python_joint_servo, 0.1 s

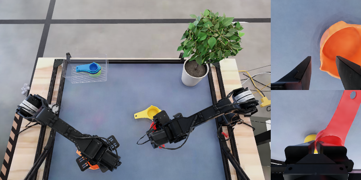R joints 20 105 69 -52 28 78, -37 -119 73, 43 20 -88, -50 86 -5, 4. L joints -32 110 80 -62 0 24, -179 166 74, 0 1 -100, -57 82 0, 31. Camera -287 13 1027, 42 -1 -91, 0 -100 1
right.servo_j([0.347, 1.827, 1.210, -0.900, 0.494, 1.366])
right.gripper.move(0.004)
left.servo_j([-0.553, 1.917, 1.397, -1.082, 0.007, 0.413])
left.gripper.move(0.031)

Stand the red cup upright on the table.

right.servo_j([0.346, 1.804, 1.248, -0.959, 0.493, 1.359])
right.gripper.move(0.000)
left.servo_j([-0.553, 1.913, 1.432, -1.129, 0.006, 0.413])
left.gripper.move(0.032)
